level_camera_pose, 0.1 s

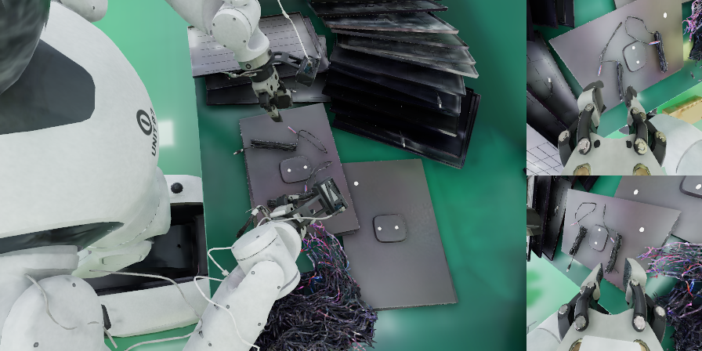R 81 724 189, 32 75 57, 52 37 -77, 36. L 41 726 432, 38 86 -35, -26 -26 -93, 35. Camera 867, 0 94 34, 100 0 0
R520681297532575557552537423036 L510682358538586465474474407035

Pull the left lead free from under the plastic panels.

R524674290539568562558534426037 L512674366547580462468476409036
